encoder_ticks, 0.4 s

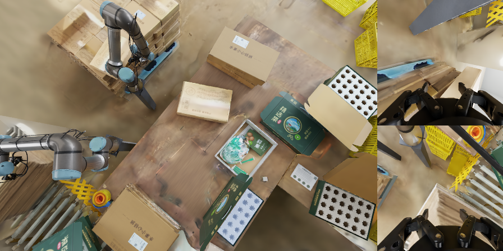R joints -69 -100 103 -100 -89 9, -369 -596 471, -11 -7 -99, 22 -98 5, 87. L joints -193 -53 138 -137 -66 -78, -187 571 22, -53 -46 -72, -34 -66 67, 87. Camera 689 -138 1547, -5 16 -99, 95 30 0
1264,909,3221,909,1038,2150,87,-153,1440,3621,492,1297,1157,87

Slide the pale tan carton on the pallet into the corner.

1264,909,3221,909,1038,2150,87,158,1341,3747,72,1060,1316,88
